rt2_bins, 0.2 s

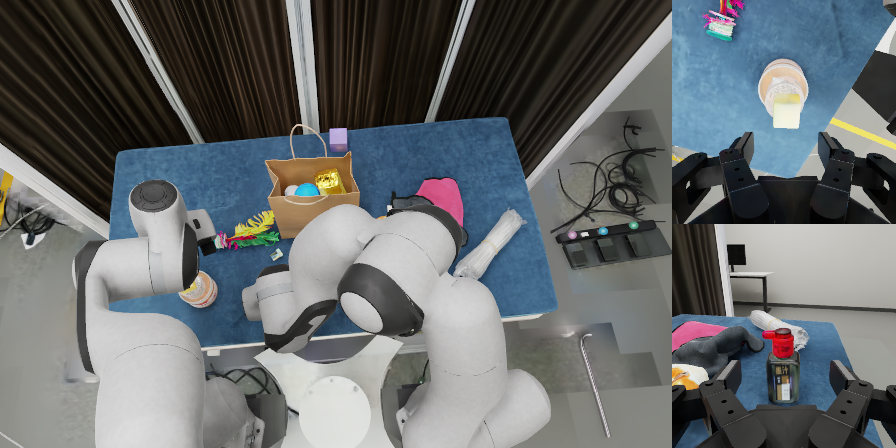R 318 -142 104, 18 -97 -17, -98 -19 0, 78. L 331 317 221, -10 22 -97, -92 -40 0, 58. Camera 54 -29 1165, 36 -1 -93, -6 -100 -1

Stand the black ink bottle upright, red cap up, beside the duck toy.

0 128 128 128 128 128 128 21 128 128 128 128 128 128 82
